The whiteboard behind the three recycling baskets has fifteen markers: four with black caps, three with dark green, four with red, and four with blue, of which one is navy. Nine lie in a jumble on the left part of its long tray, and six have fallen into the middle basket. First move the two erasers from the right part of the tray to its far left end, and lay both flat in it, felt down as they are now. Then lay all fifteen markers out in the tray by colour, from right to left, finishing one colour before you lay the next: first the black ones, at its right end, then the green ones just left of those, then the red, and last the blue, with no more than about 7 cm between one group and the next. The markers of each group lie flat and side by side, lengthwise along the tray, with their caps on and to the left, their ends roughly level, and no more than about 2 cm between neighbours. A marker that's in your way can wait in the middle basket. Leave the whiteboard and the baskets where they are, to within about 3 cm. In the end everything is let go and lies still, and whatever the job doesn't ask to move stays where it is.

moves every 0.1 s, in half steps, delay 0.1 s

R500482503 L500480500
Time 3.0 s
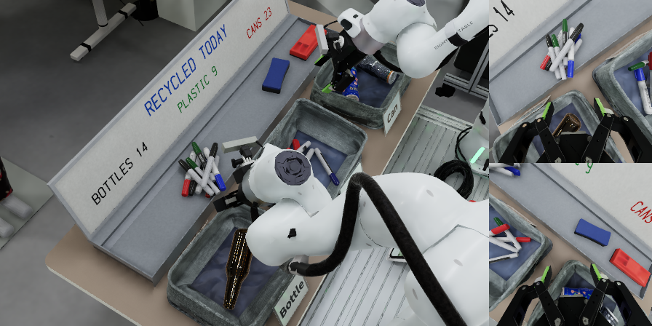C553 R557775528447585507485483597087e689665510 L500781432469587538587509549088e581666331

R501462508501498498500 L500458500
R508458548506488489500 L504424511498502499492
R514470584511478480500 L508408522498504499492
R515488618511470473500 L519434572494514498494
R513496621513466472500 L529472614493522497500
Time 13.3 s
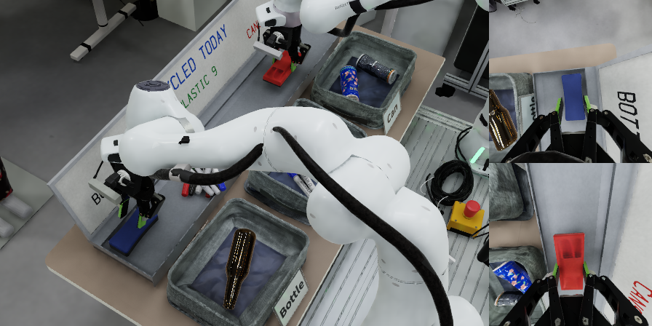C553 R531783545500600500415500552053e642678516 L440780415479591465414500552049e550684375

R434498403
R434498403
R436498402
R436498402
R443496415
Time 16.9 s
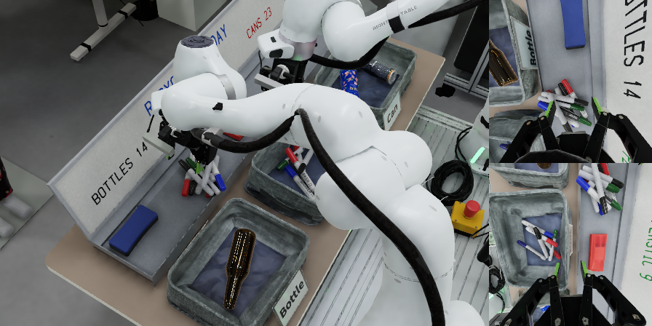C553 R533764487483597481411493546038e657671508 L472777458488598482415500552080e557685381

R607536435480492522489 L575498604512500492500
R572568455486494517491 L576500603512500492500
R543588473491498511500 L576502603512500492500
R510574490496500505500 L573502603512500492500
R498552496 L572502605512500492500
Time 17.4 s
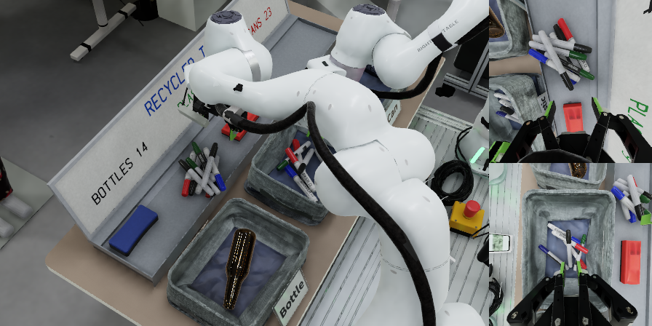C553 R550781477473591470411487543027e672666509 L494777488495600494415499552081e559692389

R497514497 L567500593509500492500
R500502497 L559500583509500492500
L540500558507498495500
L527500540504498495500
L512500517
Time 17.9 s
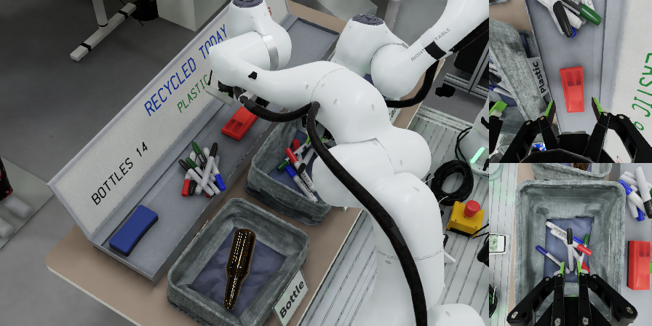C553 R550782477472591470411487543027e670666508 L505777503499600500414500552081e560698395

L504500508
hold
hold
hold
hold
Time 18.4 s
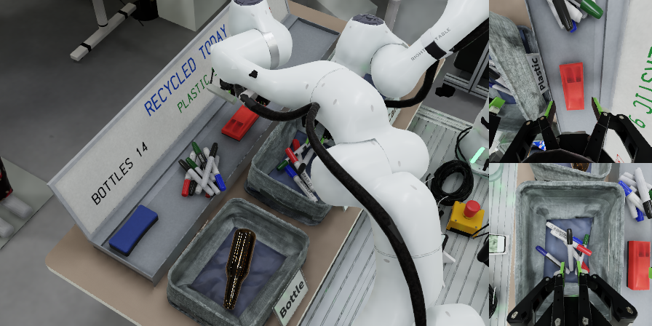C553 R550782477472591470411487543027e670666508 L506777504500600500414500551081e560699396

hold
hold
hold
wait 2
R499500502 L500518500
R499500502 L497534500
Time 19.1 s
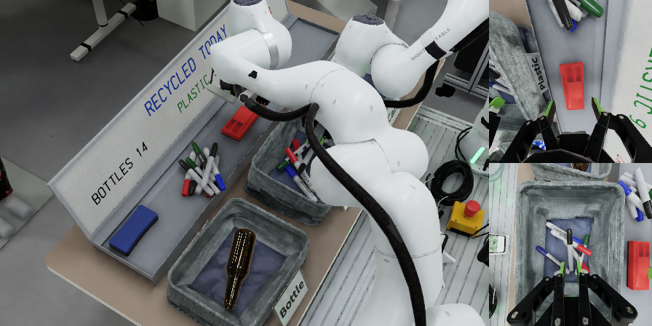C553 R550782477472591470411487543027e670666508 L506777504500600500414501552081e559700397

R499502502 L497550500
R500502500 L497550500
L500536500
L499528502
L500514500
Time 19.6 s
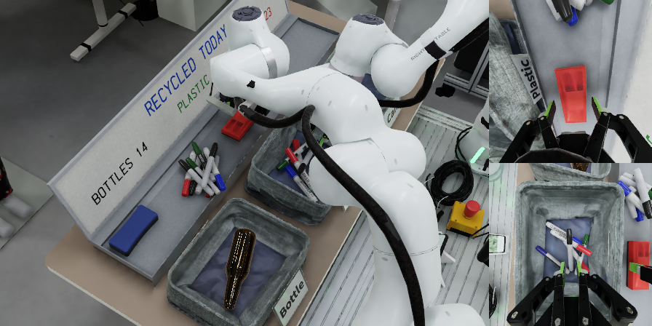C553 R550782477472591470411487543027e670666508 L505789504501600500414501552081e559701398

L500508500
L500502500502500501460
L500502500500500500460
L501502498500500500460
L501500498500500500460
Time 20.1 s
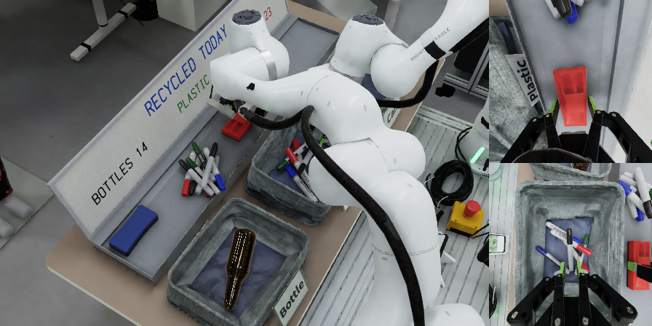C553 R550782477472591470411487543027e670666508 L505790504501600500414501552056e559702398

L500500500500500500460
L500502500500500500460
L500486500500500500460
L500470500500500500460
L491446482
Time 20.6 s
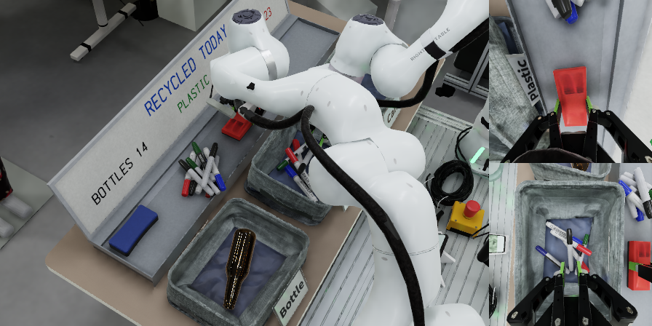C553 R550782477472591470411487543027e669666508 L505787505501600500414500552053e559700396

L482434462
L462436426
L452442404498500499490
L446450389
L444452391498502499490
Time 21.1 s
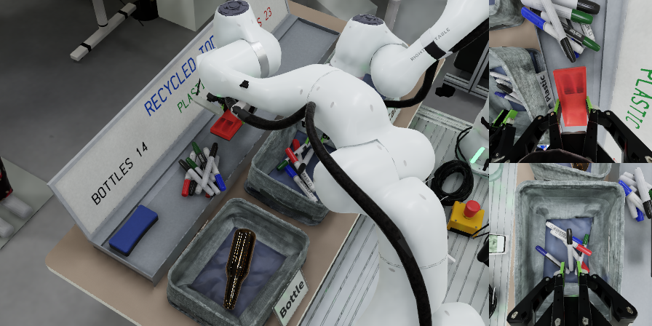C553 R550782477472591470411487543027e669666508 L495771486502600500414502551053e559689386

L447464390
L444474388498500499490
L442488384
L442494384500500497490
L444504385
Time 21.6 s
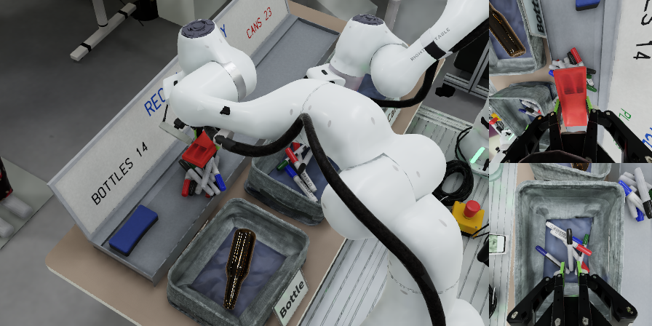C553 R550782477472591470411487543027e669666508 L479765454504600498414504551053e558678369

L441508385498502499490
L441522388
L443530389498500499490
L446544395
L448552396498500499490
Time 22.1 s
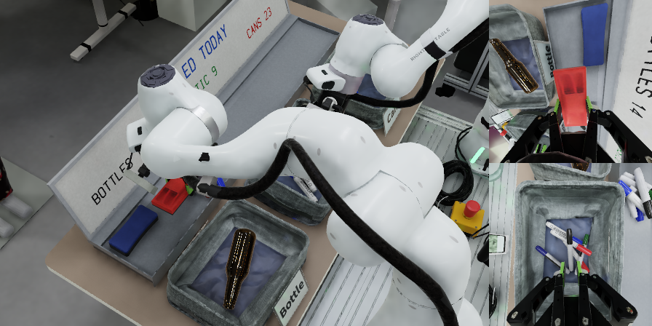C553 R550782477472591470411487543027e669666508 L465772427505600497415506552053e556675361

L455554412
L459550420500500497490
L470534448
L478522464
L492508488
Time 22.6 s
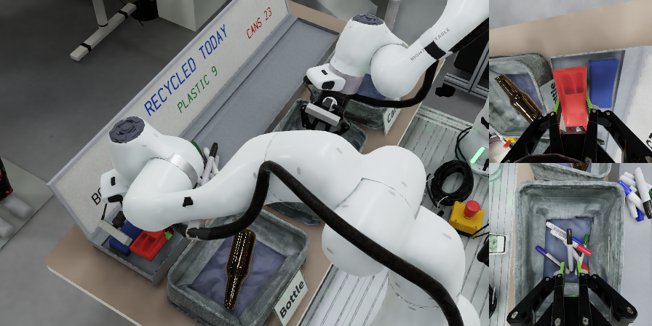C553 R550782477472591470411487543027e669666508 L455782409507600496415507552053e552675359

L498502496
hold
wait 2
R495516493 L502516501
R489532488 L502532501
R484546485 L502540501
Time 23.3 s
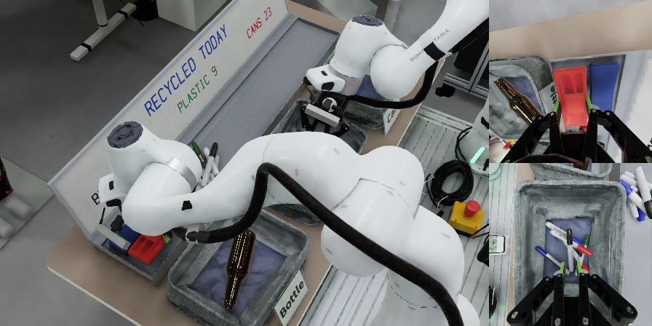C553 R549785476472591470411487543027e667667508 L455786409507600496415508552053e551676360

R484546485 L499532502
R489532488 L500512500
R490524490
R494512495 L500502500500502500514
R498506496 L500502500
